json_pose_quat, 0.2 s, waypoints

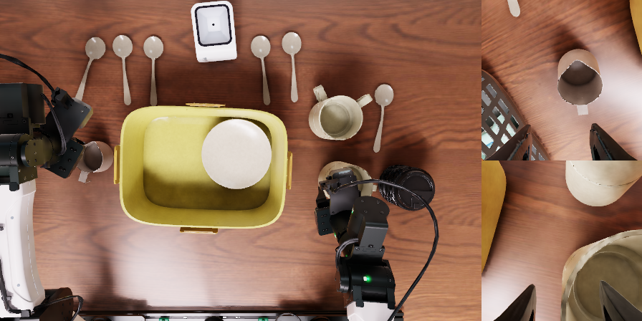R 337 -248 125, 50 13 -86, 23 -97 -1, 41. L 426 269 191, 0 5 -100, -49 -87 -5, 38. Camera 458 -52 1018, -7 -1 -100, 1 -100 1
{"right": {"position": [0.337, -0.248, 0.125], "rotation": [0.035, -0.957, -0.111, -0.267], "gripper": 0.041}, "left": {"position": [0.426, 0.269, 0.191], "rotation": [0.027, -0.967, 0.252, 0.006], "gripper": 0.038}}

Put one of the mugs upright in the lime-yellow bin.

{"right": {"position": [0.337, -0.248, 0.126], "rotation": [0.034, -0.958, -0.114, -0.262], "gripper": 0.040}, "left": {"position": [0.417, 0.287, 0.127], "rotation": [0.037, -0.946, 0.303, 0.108], "gripper": 0.037}}
